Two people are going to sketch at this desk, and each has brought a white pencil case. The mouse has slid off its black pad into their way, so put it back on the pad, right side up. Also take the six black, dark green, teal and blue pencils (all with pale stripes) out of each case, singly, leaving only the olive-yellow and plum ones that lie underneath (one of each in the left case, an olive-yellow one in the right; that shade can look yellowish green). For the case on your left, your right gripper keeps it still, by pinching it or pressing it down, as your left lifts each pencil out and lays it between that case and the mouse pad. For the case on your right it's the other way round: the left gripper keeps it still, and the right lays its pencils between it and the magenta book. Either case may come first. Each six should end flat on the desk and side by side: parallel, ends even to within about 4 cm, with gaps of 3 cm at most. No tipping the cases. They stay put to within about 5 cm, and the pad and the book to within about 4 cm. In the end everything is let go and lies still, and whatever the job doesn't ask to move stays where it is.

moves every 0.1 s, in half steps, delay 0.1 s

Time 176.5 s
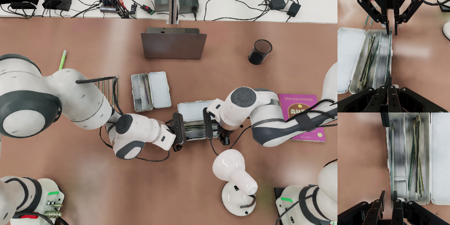C567 R560731320501600498494502600018e655597308 L524732317566574508511501401000e420604305

R484518510 L494514495
R482516509505502503500 L494514495
R482512509505504503500 L494514495
R481510511505504503500 L494514495
R481510511505504503500 L494514495
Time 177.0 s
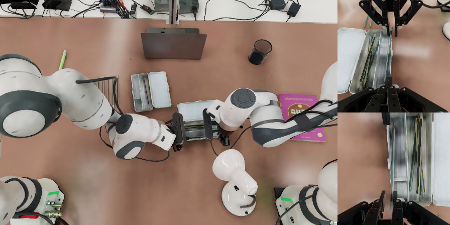C567 R560732320501600498493502600018e654597309 L524732317566574508511501401000e420604305

R481510511505504503500 L494514495
R483508507 L494514495
R487506503 L494514495
R493502501 L494514495
L494514495
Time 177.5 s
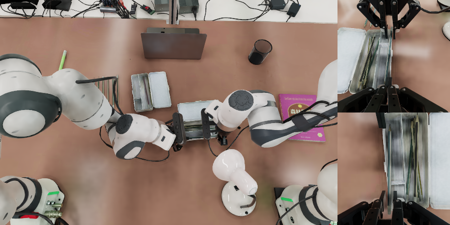C567 R558733321501600501494499600018e653597310 L524732317566574508511501401000e420604305

L494514495
L494514495
L494514495
L494514495
L494514495
L494514495
L494514495
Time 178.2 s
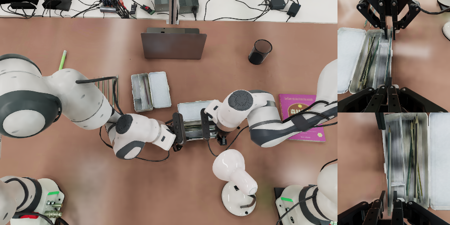C567 R557733321500600501495499600018e653598310 L524732317566574508511501401000e420604305

L494514495
L494514495
L494514495
L494514495
L494514495
R501498498501498498482 L494514495
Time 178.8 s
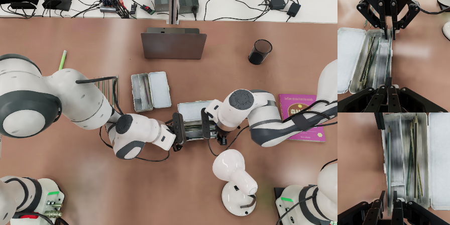C567 R558733321499600500495500600018e653599310 L524732317566574508511501401000e420604305

R501500498501498498482 L494514495
R501500498501498498483 L494514495
R503500499501498498495 L494514495
R503494499499498497495 L494514495
R503490499499500497495 L494514495
